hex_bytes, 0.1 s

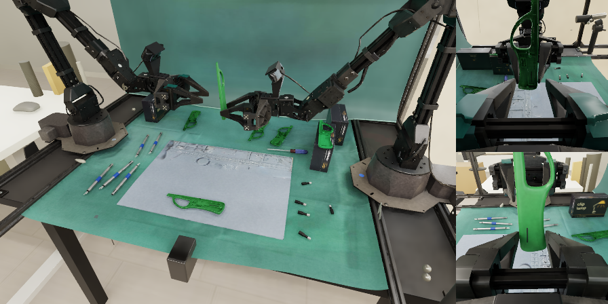R -4 316 664, -96 9 26, 26 0 96, 34. L -78 284 680, 96 7 -27, -27 0 -96, 40. Camera 493, -1 57 82, 100 1 0

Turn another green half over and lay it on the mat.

800800800800800800A0F80B7FF8158008008005FC
